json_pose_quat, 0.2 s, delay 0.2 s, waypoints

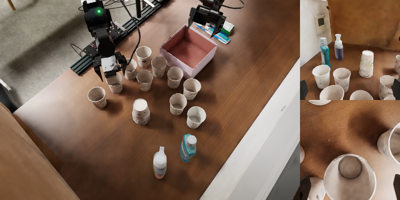R 223 -383 116, 30 -20 -93, -51 -86 2, 86. L 406 -70 252, 24 -97 -1, -97 -24 1, 91. Camera 665 -661 871, -30 35 -89, 76 65 0
{"right": {"position": [0.223, -0.383, 0.116], "rotation": [0.058, 0.948, -0.258, 0.176], "gripper": 0.086}, "left": {"position": [0.406, -0.070, 0.252], "rotation": [0.436, 0.564, -0.434, 0.551], "gripper": 0.091}}

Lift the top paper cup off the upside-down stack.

{"right": {"position": [0.244, -0.384, 0.156], "rotation": [0.071, 0.936, -0.247, 0.241]}, "left": {"position": [0.406, -0.070, 0.253], "rotation": [0.433, 0.567, -0.433, 0.551], "gripper": 0.092}}
